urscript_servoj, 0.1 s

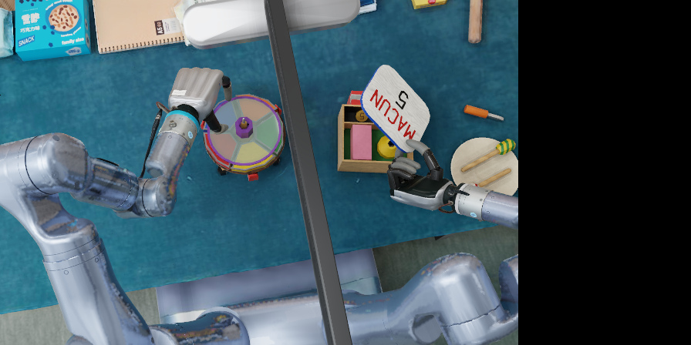R joints 16 -53 6 -97 -134 44 -133, 327 -296 167, 99 2 10, 8 52 -85, 7, tips -8 106 109, -23 111 141, -29 85 92, -45 83 82, -60 78 70. L joints -100 -61 7 -120 4 58 16, 417 44 221, -12 -47 -87, 96 -27 2, 50, tips -1 88 124, 15 129 146, 19 66 66, 34 65 59, 50 71 53. Camera -5 43 1221, 28 -4 -96, -15 -99 0
servoj([0.2735, -0.9306, 0.1038, -1.6885, -2.3399, 0.7658, -2.3260]) # right
rq_move(237) # right
set_thumb([-0.008, 0.106, 0.109]) # right
set_index([-0.023, 0.111, 0.141]) # right
set_middle([-0.029, 0.085, 0.092]) # right
set_ring([-0.045, 0.083, 0.082]) # right
set_little([-0.060, 0.078, 0.070]) # right
servoj([-1.7416, -1.0609, 0.1182, -2.1002, 0.0644, 1.0119, 0.2789]) # left
rq_move(120) # left
set_thumb([-0.001, 0.088, 0.124]) # left
set_index([0.015, 0.129, 0.146]) # left
set_middle([0.019, 0.066, 0.066]) # left
set_ring([0.034, 0.065, 0.059]) # left
set_little([0.050, 0.071, 0.053]) # left

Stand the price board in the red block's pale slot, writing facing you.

servoj([0.1978, -0.9887, 0.1862, -1.7671, -2.1884, 0.7620, -2.3306]) # right
rq_move(255) # right
set_thumb([-0.008, 0.105, 0.109]) # right
set_index([-0.023, 0.112, 0.142]) # right
rq_move(106) # left
set_thumb([-0.001, 0.088, 0.123]) # left
set_index([0.015, 0.128, 0.146]) # left
